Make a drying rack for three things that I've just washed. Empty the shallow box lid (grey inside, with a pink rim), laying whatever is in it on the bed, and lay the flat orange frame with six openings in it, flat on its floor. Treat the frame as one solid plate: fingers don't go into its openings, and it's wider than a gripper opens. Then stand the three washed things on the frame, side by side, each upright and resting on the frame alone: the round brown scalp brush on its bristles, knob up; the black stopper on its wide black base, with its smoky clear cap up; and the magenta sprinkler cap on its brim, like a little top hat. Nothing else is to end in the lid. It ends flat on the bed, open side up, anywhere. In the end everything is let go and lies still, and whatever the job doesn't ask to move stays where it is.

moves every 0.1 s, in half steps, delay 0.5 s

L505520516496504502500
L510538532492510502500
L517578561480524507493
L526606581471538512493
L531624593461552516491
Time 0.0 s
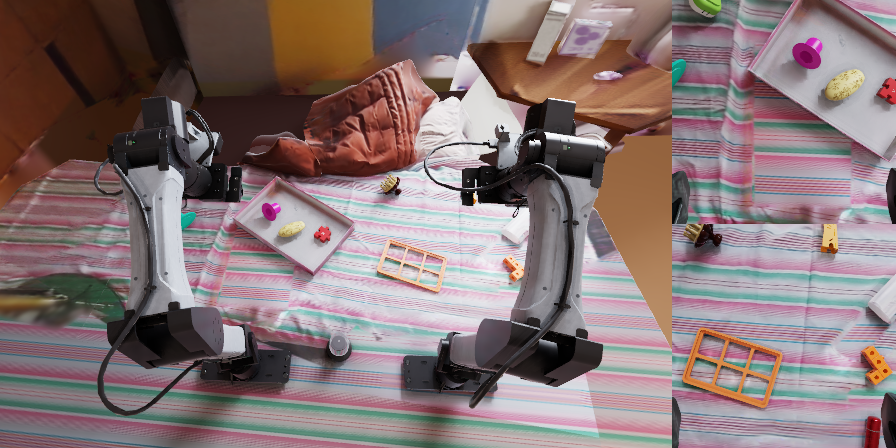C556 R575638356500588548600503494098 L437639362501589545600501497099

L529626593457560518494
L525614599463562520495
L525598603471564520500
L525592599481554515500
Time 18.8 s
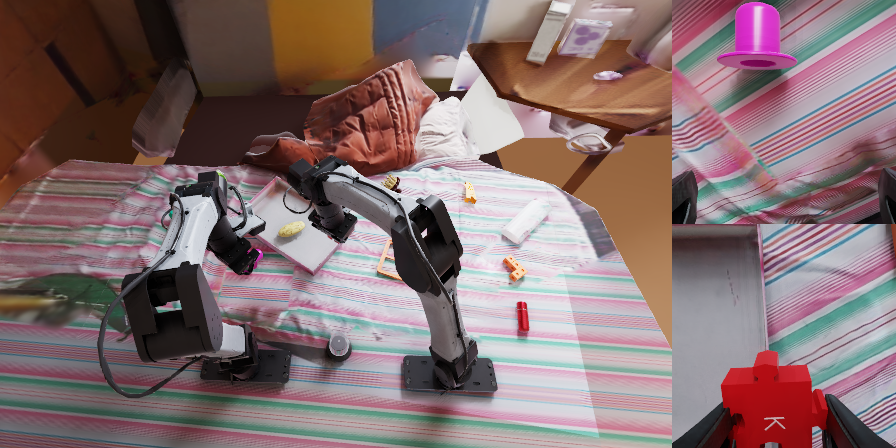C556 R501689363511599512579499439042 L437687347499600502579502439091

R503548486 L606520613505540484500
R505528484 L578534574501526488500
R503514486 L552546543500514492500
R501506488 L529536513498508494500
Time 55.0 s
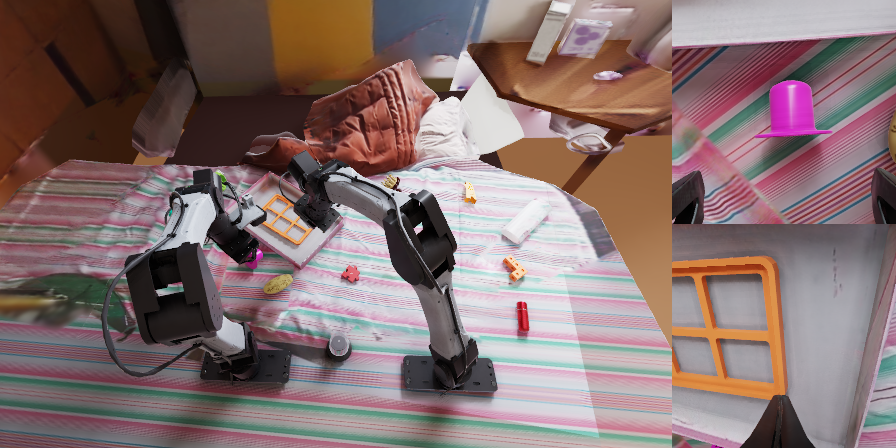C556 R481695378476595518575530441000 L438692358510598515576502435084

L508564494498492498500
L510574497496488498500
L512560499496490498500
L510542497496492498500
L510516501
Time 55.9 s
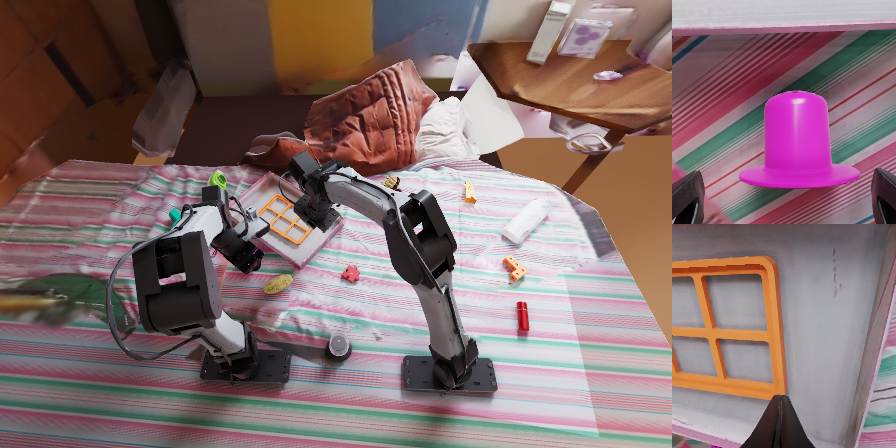C556 R481695378476595518575530441000 L438706358510598515578502438084

L508498504
L506498502
L504500502
hold
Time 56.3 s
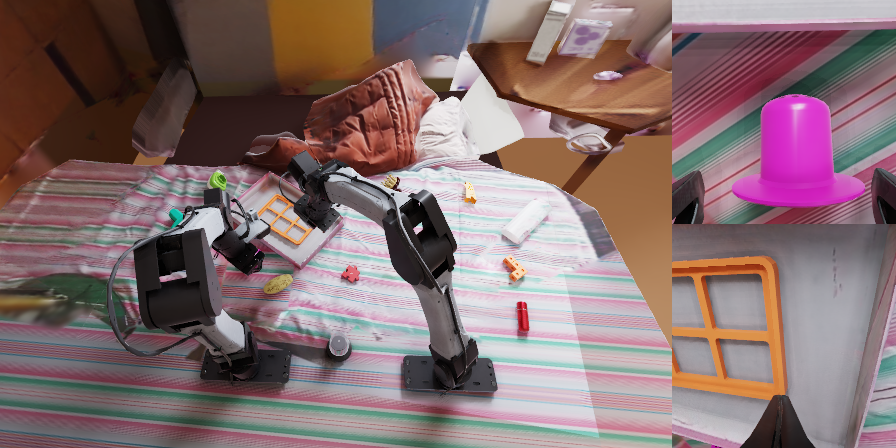C556 R481695378476595518575530441000 L438708358510598515579502438084

hold
hold
hold
L500500502500500500460
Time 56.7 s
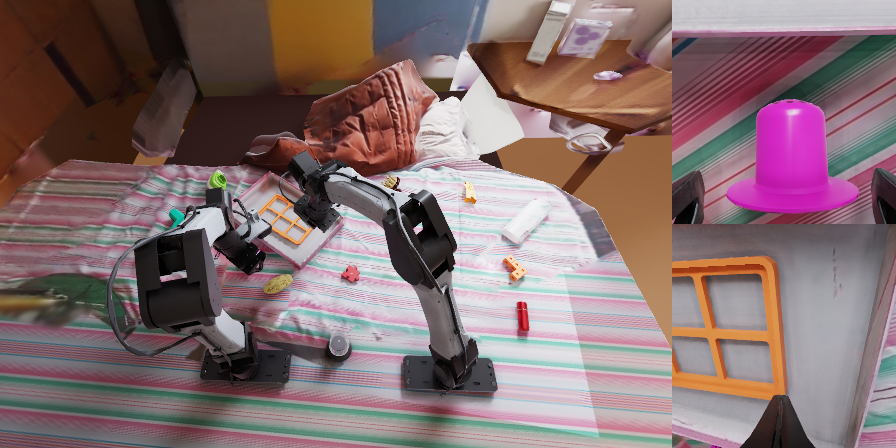C556 R481695378476595518575530441000 L439708358510598515579501439084

L500500500500500500460
L500500500500500500477
L500498502500500500485
L500498502500500500485
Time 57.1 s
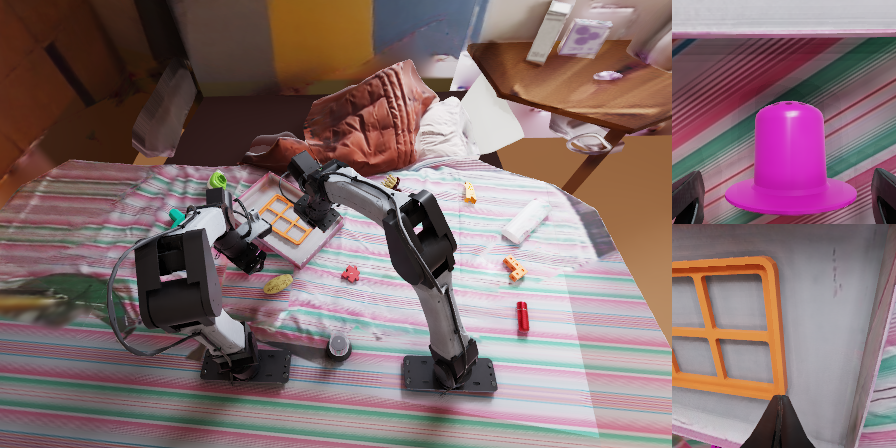C556 R481695378476595518575530441000 L439708358510598515579501439084

L500498502500500500485
R496484502500492508514 L500474500
R490468503499484516512 L500450500
R482442503498464534536 L505408514515506485490
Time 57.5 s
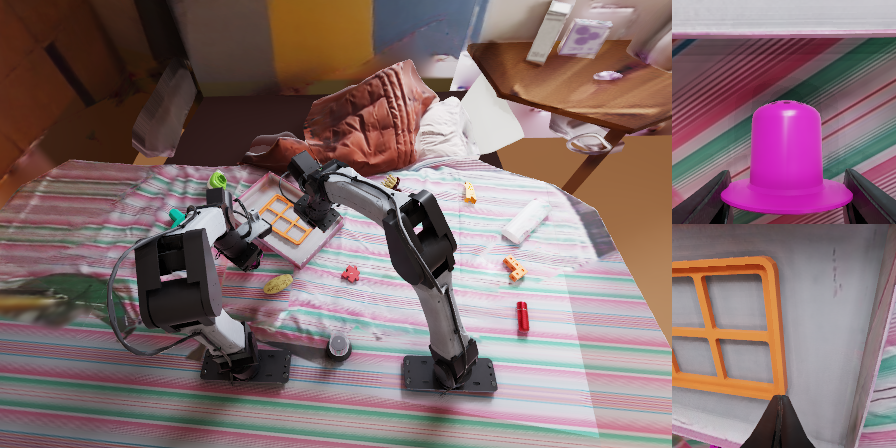C556 R481695378476595518575530441000 L439708358510598515579501439056

R474420503499446550528 L510372538537510472490
R474404505501434560533 L527380559558518451490
R468388502503426568520 L545408566567526434490
R452380494505432564510 L561440563568534424490
R439384491505438558500 L573456556568538418490
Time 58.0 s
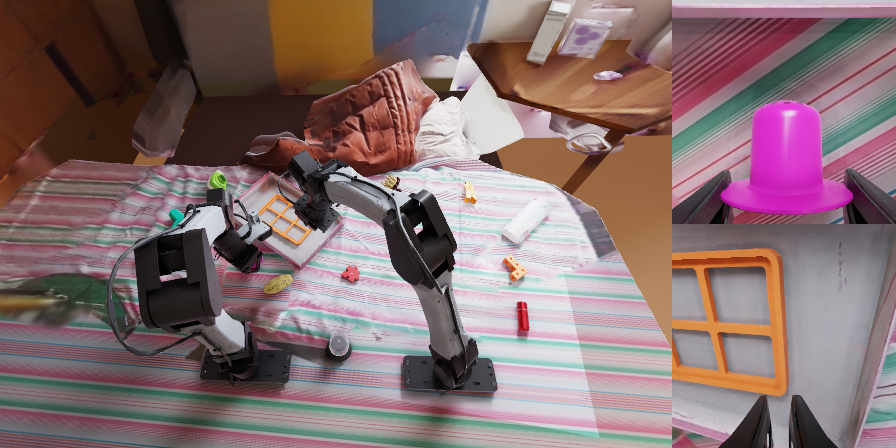C556 R480694377472595516576532444019 L440706355511599509579496439056

R441438489502458540500 L580476544564538415490
R451486486499472526500 L584482540560538415490
R471506487497484514500 L574478528546530430490
R482500493501490510500 L561474517535524442490
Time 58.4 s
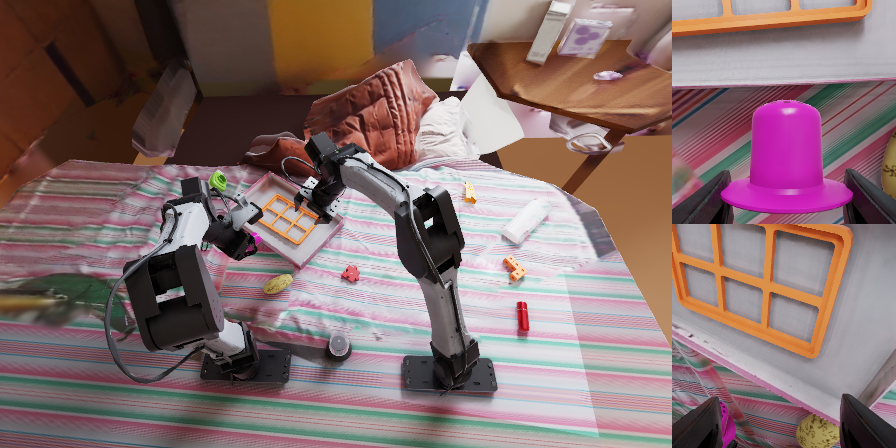C556 R478683380448585503579549463058 L441692364531590532576496435056

R486490495503492510500 L540472504520516461490
R490486497503494510500 L528478493509510472490
R492486496503494510500 L519482489503508482490
R492486496503494510500 L514486491501506486490
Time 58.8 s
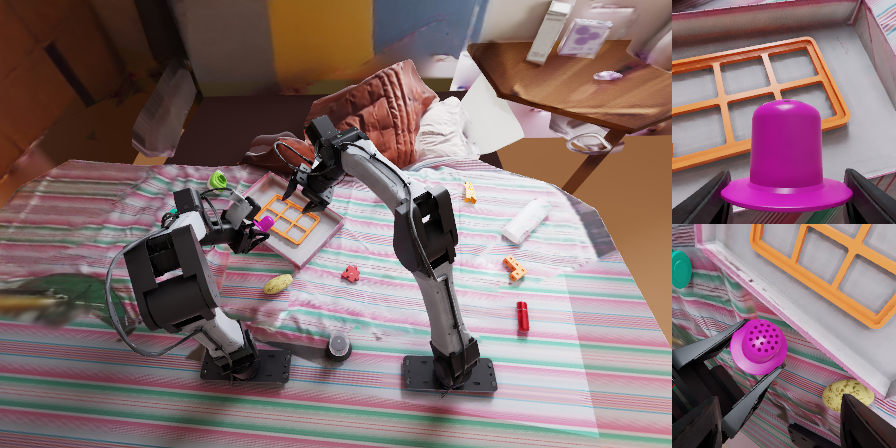C556 R471675380435575493575562477059 L450692374565559549563495422056

R496490494500496508500 L512488491501504490490
R498492494 L510490493504504492490
R502496496 L508492494502504492490
R504498496 L506494496
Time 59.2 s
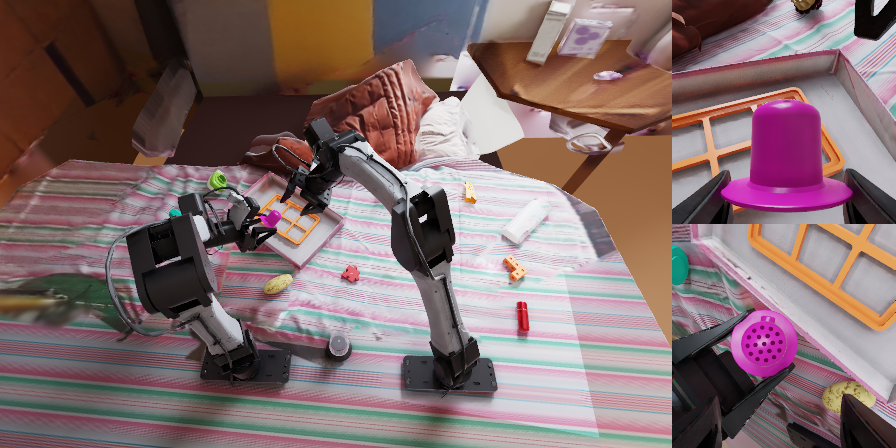C556 R470676379434575492574563478059 L455690377575542550557495418056

R504498498 L502496498
R504496500
R504492502
R502492502
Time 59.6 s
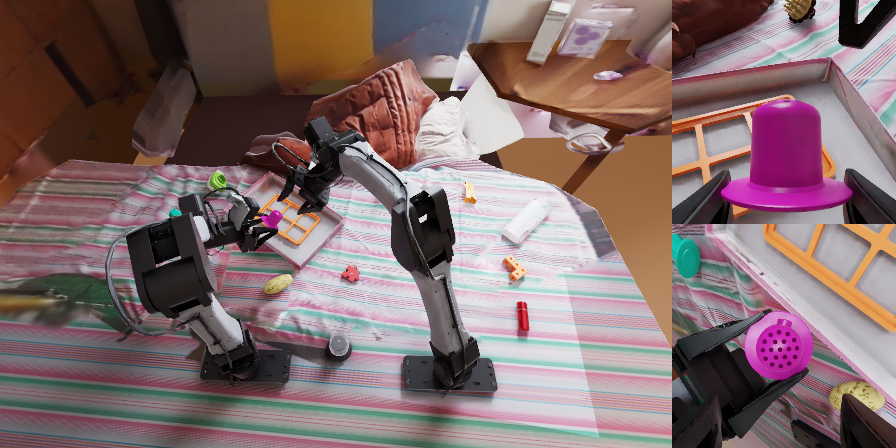C556 R468674379431572491572566480059 L456689376578539549556493417056

R502492500
R502492500
R502492500
R502492500
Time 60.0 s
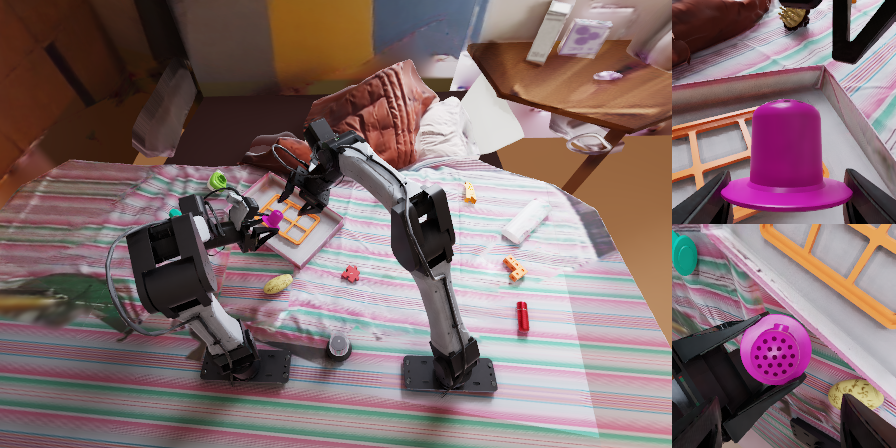C556 R468675379431572490572566479059 L456688376579537548555491417056

R500494500
hold
hold
hold
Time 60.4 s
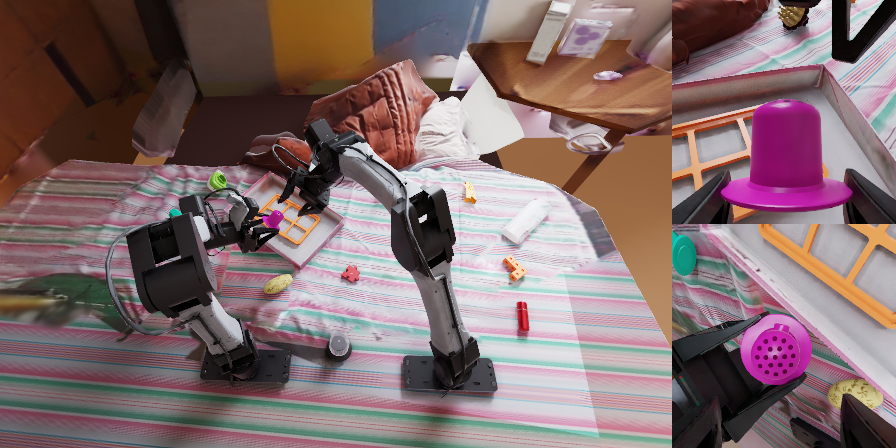C556 R468675379431572490572566479059 L456689375579537548555491417056

R486516503
R472530505
R460550500
R450570493494500494500
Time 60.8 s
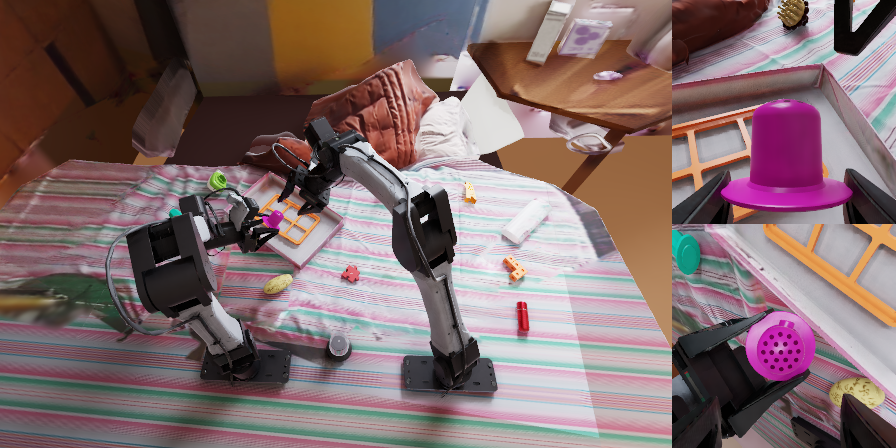C556 R469674379431572490572566480059 L456689375579537548555492417056

R459580490490500491500
R472584493487502489500
R488574499487504489500
R496560500489504489500
R498554500490504491500
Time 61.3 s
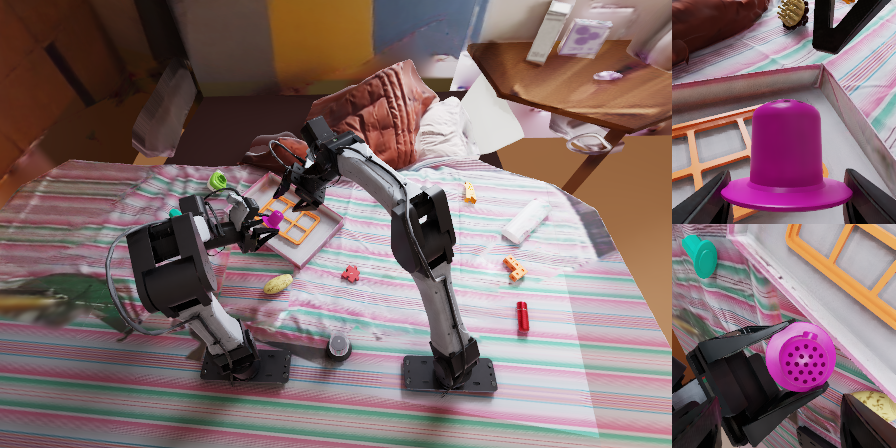C556 R464673380428569494569570484059 L456689375579537548555492417056

R496554500491502490500
R496552498491502490500
R496552498491502490500
R498544498492502492500
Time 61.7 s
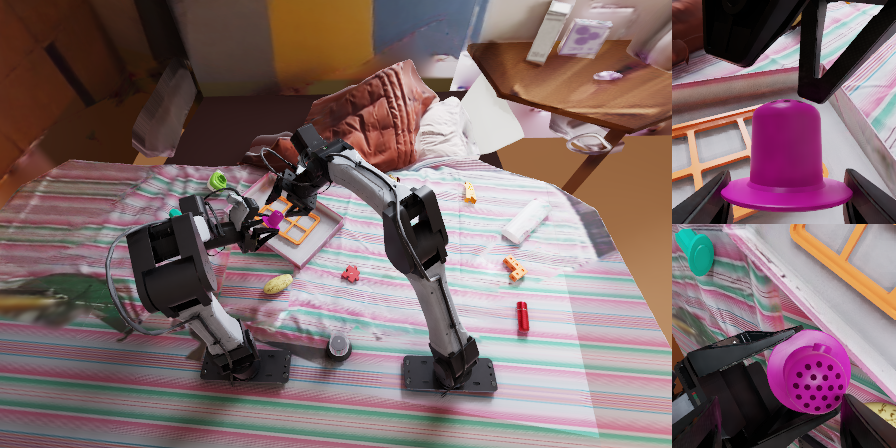C556 R460677379429570493570570484059 L456689375579537548555492417056

R500528500494500494500
R500510500
hold
R498490502
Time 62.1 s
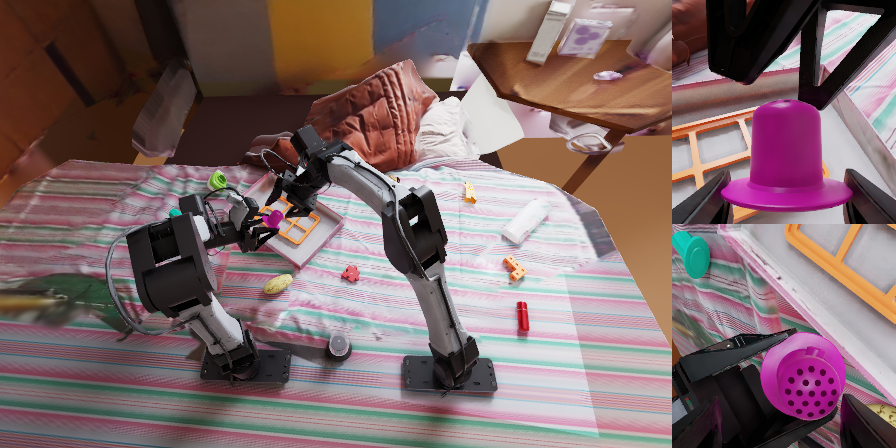C556 R460679379429570492571569482059 L456688376579537548555492417056

R498488502
R498488504
R498490504
R498494502
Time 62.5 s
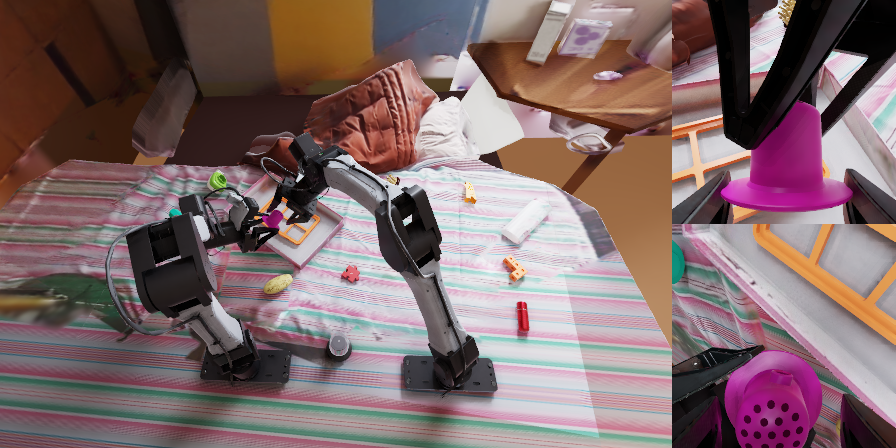C556 R460685379432573490573565479059 L456688376579537548555492417056

hold
hold
hold
R500500500502500502460
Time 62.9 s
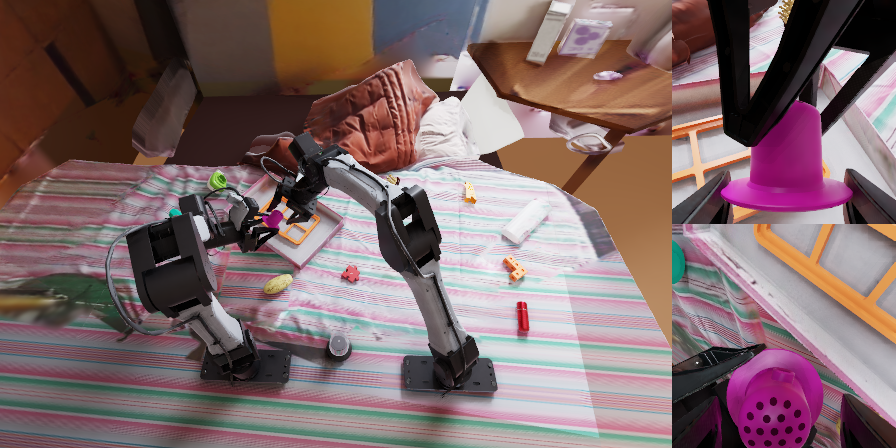C556 R460684379432573490573565479059 L456689376579538548555492417056

R500500500502500502460
R500500500500500500477
R500500498500500500486
R500500498500500502486
R500500498500500500486
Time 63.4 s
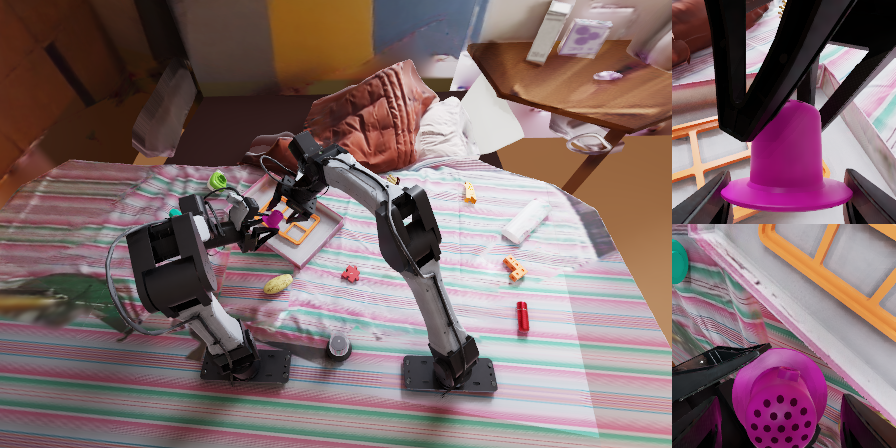C556 R460684379432572490573566480049 L456689376579538548555492417056

L502502498500500500528
L502500498500500500528
L502500498500500500518
hold
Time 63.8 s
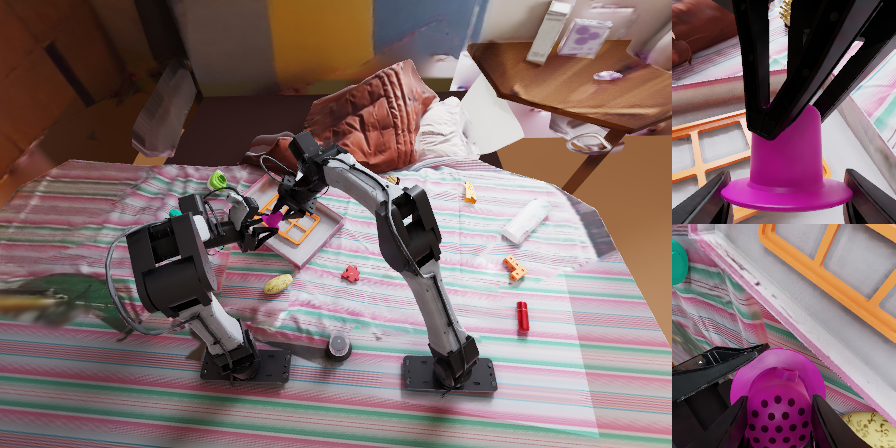C556 R460684379432573490573566480031 L456688376579538548555492417056

hold
hold
R516486509 L479490485
R531472520 L459480472
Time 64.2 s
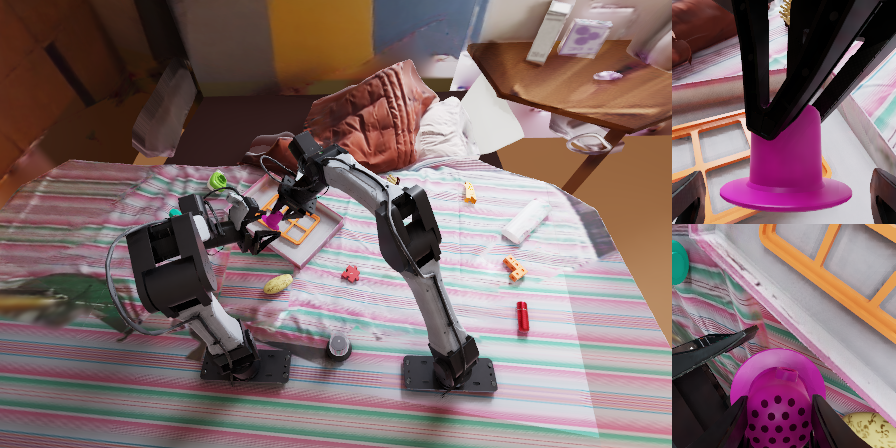C556 R460684379432572491573566480031 L456689376579538549555492417083

R550478539511500489490 L469468436507502512500
R561482563527500481490 L489460408517508523500
R557510565542502458490 L536468380516516539495
R547534556551502437490 L565488366509520552495
R539546548558502425490 L579506360495522560493
R532554538560502417490 L585516357481520565495
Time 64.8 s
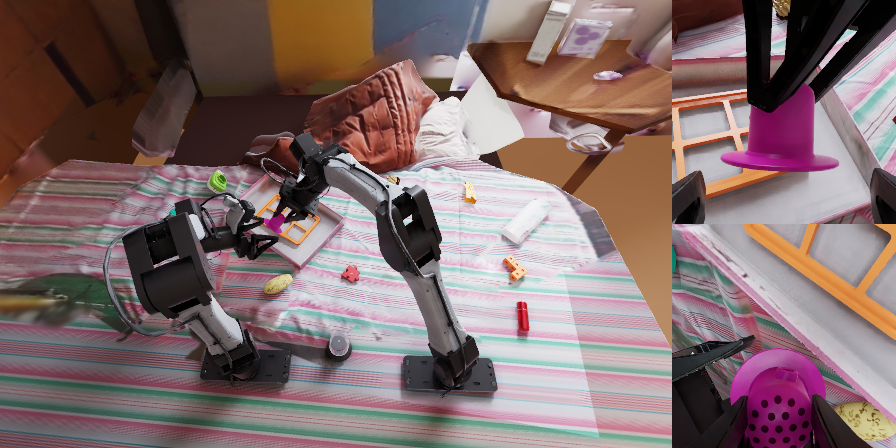C556 R462684378434574488575563479031 L454689370580540545556481419083

R536556540560504415490 L577524358471512566494
R547552548560506415490 L569530360465502568500
R549560552549508433490 L559532367463488566500
R547564550537508450490 L550530377467476566500
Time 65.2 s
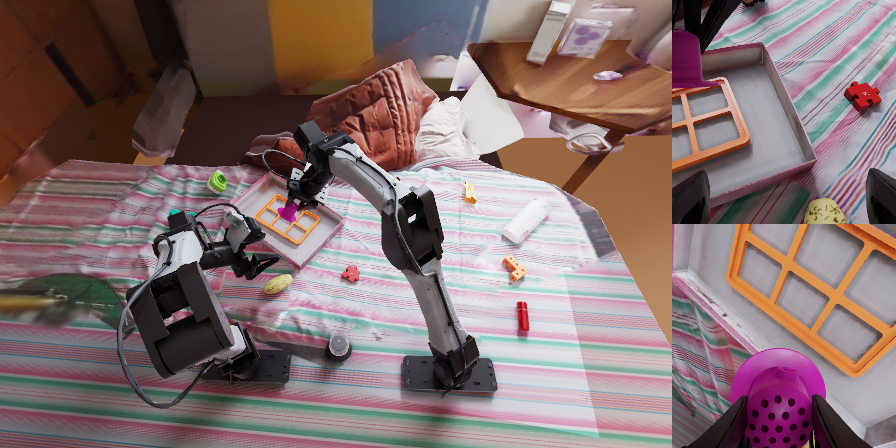C556 R470683385449586503585551489031 L461681351575551542551496414077

R542560538522508467490 L545516404481460557500
R537560522511506475490 L556502419494454544500
R525544513505504484490 L546514464501448526500
R518530509503504488490 L532522504506450508500
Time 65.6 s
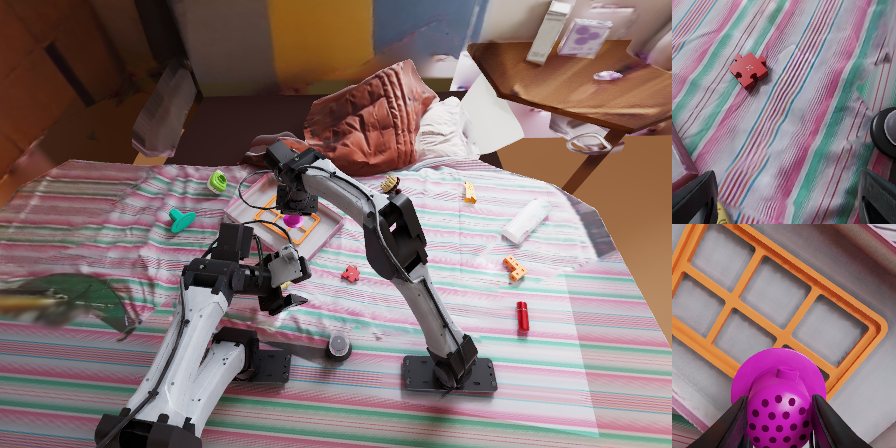C556 R471691386483595527599517502031 L481681323563576519524504403071

R514520507501504490490 L515512527510460499500
R512520507502504492490 L501510520508476500500
R512520507502502492490 L493510514506486504500
R512520505502502492490 L493510512506492504500
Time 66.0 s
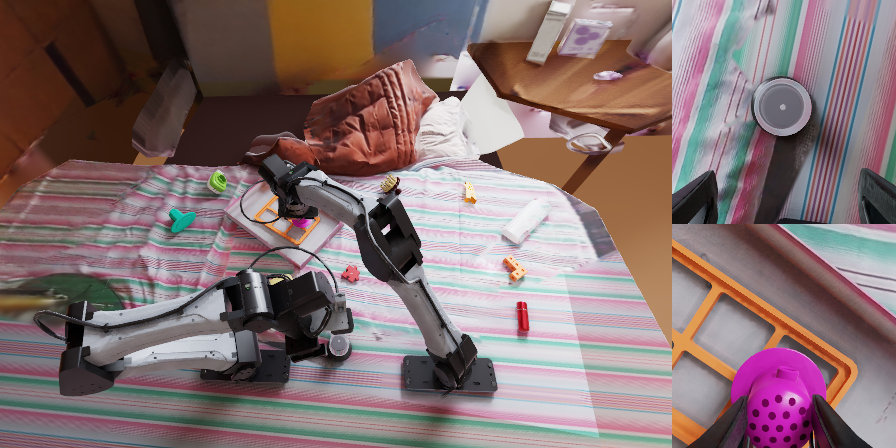C556 R474698391496592539600504501031 L492686299536593502516496401071

R510518505500502494490 L493510510506494504500
R508514504 L493510510506496504500
R504506504 L494508508506496504500
R504504502 L496506506
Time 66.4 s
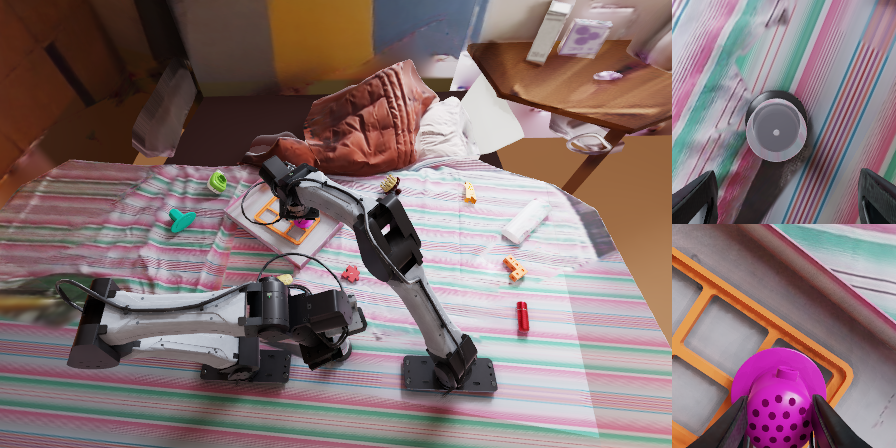C556 R475699391498592540600502501031 L496687299534594508532497405071

R504504502 L498502502
R502504502
hold
hold
